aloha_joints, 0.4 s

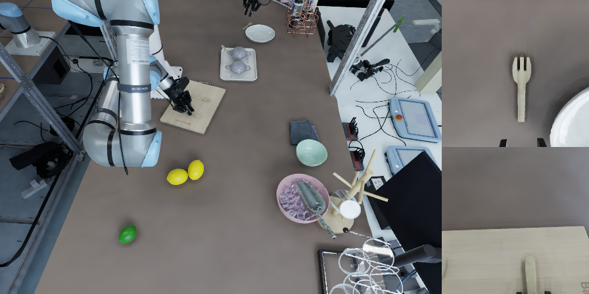R joints -7 -83 120 -102 52 121, 217 -251 39, 56 -18 -81, -31 -95 0, 26. L joints -71 -101 -72 -104 -162 -69, 506 621 91, -28 -40 -87, 82 -58 0, 32. Camera 413 -1129 1003, -3 57 -82, 100 6 1
[-1.246, -1.759, -1.257, -1.808, -2.824, -1.210, 0.37, -0.130, -1.449, 2.103, -1.776, 0.910, 2.103, 0.30]

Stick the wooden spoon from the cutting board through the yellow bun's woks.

[-1.246, -1.759, -1.259, -1.809, -2.824, -1.211, 0.37, -0.125, -1.449, 2.089, -1.757, 0.915, 2.098, 0.26]
